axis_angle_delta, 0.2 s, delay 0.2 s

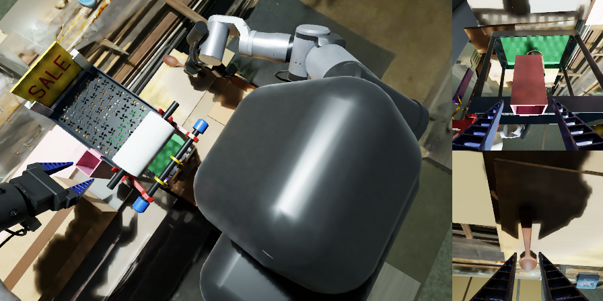R 491 -331 27, 38 1 -92, -11 99 -4, 34. L 466 158 277, -9 -53 -84, 100 -7 -6, 72. Camera 113 25 950, 10 -16 -98, -86 -51 0

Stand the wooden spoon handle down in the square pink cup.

right position: 0.2 -0.1 -0.9; rotation: 0.16 0.69 -0.70 0.8; gripper: 3.3
left position: 0.0 0.0 0.0; gripper: 7.4
